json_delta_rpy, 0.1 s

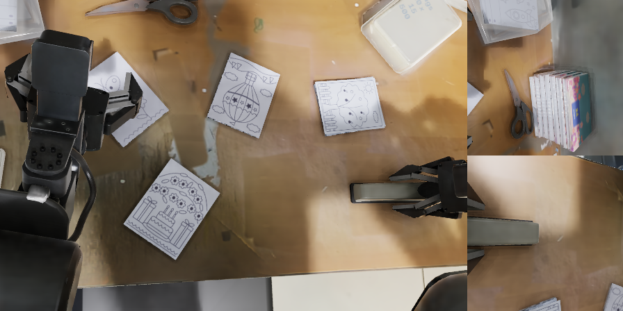R 206 -289 28, 0 50 -87, 100 0 0, 43. L 363 225 132, 81 -12 -57, -15 -99 0, 107. Camera 147 200 706, 17 -27 -95, -4 -96 27

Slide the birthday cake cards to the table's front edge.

{"right": {"position": {"x": 0.9, "y": 1.8, "z": 5.7}, "rotation": {"roll": 0.0, "pitch": -0.4, "yaw": 0.1}, "grip": 0.65}}
